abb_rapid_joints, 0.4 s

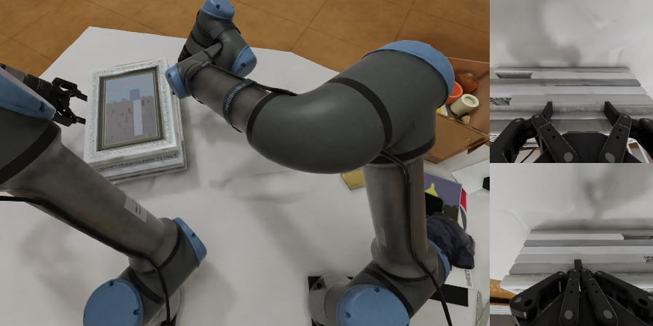R joints -52 -131 -75 -49 121 118, 622 237 134, -13 54 -83, -97 -23 0, 0. L joints -39 -117 -88 -87 64 -48, 544 514 122, 13 -55 -82, 97 23 0, 88. Camera 79 -5 754, 42 1 -91, 2 -100 0
T_ROB_R: MoveAbsJ [-52.3,-130.7,-74.7,-48.7,120.5,117.9], vmax, fine, tool0;
T_ROB_R: g_MoveTo 0.1;
T_ROB_L: MoveAbsJ [-39.5,-117.4,-88.3,-86.9,63.8,-48.0], vmax, fine, tool0;
T_ROB_L: g_MoveTo 87.6;

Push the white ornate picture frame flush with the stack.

T_ROB_R: MoveAbsJ [-52.7,-129.3,-75.3,-50.5,120.4,116.7], vmax, fine, tool0;
T_ROB_R: g_MoveTo 0.0;
T_ROB_L: MoveAbsJ [-39.2,-116.8,-87.3,-88.0,64.1,-48.4], vmax, fine, tool0;
T_ROB_L: g_MoveTo 87.2;
